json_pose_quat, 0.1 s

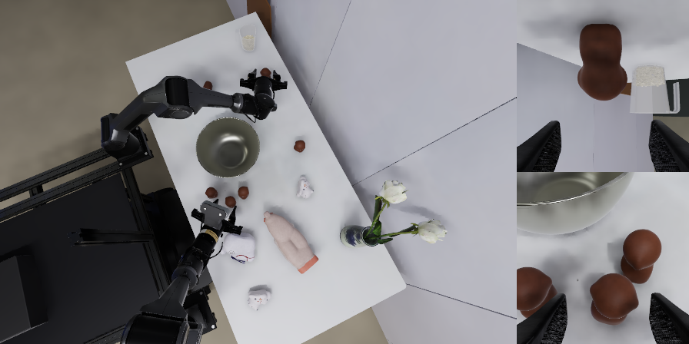R 223 -33 78, 54 54 -65, 71 -70 0, 56. L 536 345 93, 42 77 -47, -88 48 -1, 59. Camera 279 -163 953, 10 21 -97, 91 -41 0
{"right": {"position": [0.223, -0.033, 0.078], "rotation": [0.159, -0.839, -0.350, -0.385], "gripper": 0.056}, "left": {"position": [0.536, 0.345, 0.093], "rotation": [0.443, -0.441, 0.736, 0.258], "gripper": 0.059}}

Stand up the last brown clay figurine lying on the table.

{"right": {"gripper": 0.057}, "left": {"position": [0.535, 0.348, 0.094], "rotation": [0.438, -0.441, 0.740, 0.256], "gripper": 0.060}}
